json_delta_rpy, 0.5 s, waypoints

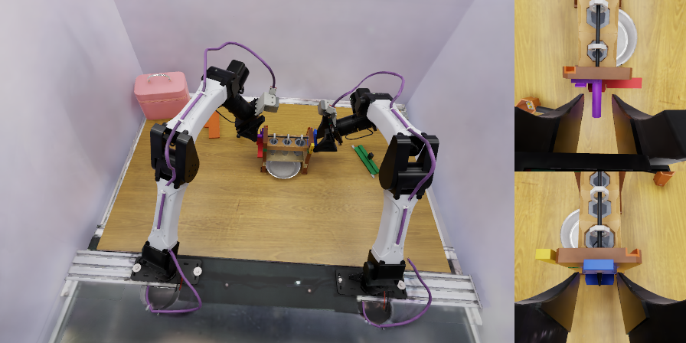R 425 -142 126, -3 87 -49, 100 3 -1, 51. L 422 64 160, -1 -66 -75, -100 -3 4, 37. Camera -171 36 843, 54 2 -84, 6 -100 2

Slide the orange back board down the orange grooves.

{"right": {"position": {"x": 0.4, "y": -0.7, "z": 1.8}, "rotation": {"roll": -0.2, "pitch": -0.2, "yaw": -0.4}, "grip": 0.60}, "left": {"position": {"x": 1.5, "y": 0.4, "z": -0.5}, "rotation": {"roll": 0.2, "pitch": -0.6, "yaw": -0.3}, "grip": 0.42}}
